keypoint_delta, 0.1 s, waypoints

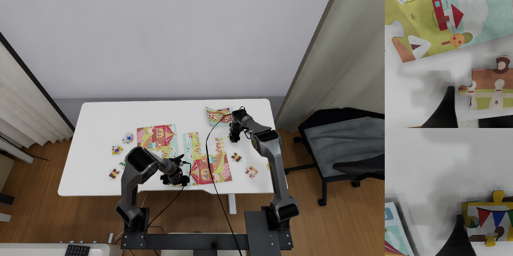R 212 1128 589, 0 100 0, -6 0 -100, 58. L -109 1131 319, 0 100 0, 99 0 -11, 68. Camera 1144, -2 87 50, 100 2 0

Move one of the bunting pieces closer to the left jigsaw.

R500500500499500495498500504 L499502500495500500503499498
